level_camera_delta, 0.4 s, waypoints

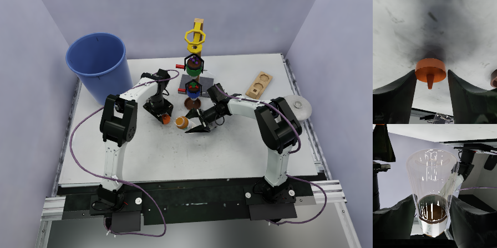R -6 834 433, -84 46 -27, 38 16 -91, 51. L -105 931 526, -1 100 1, 68 0 73, 48. Camera 957, 0 88 47, 100 0 0

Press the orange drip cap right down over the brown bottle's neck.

R500500499500500500459 L480430470506506496457
